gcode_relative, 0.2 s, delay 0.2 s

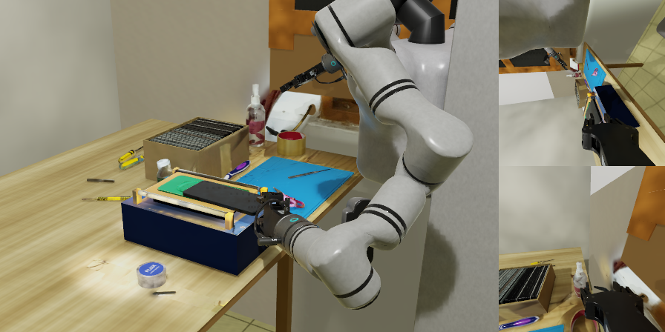R 523 -214 178, 82 15 -56, 18 -98 -1, 64. L 71 338 129, 88 -43 -21, -14 18 -97, 33. Camera -544 946 555, 68 -63 -37, -68 -73 0

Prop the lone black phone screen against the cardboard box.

T2 G91 G1 X-0.5 Y-2.8 Z-1.2 A-1.4 B-1.1 C0.9 S32.0
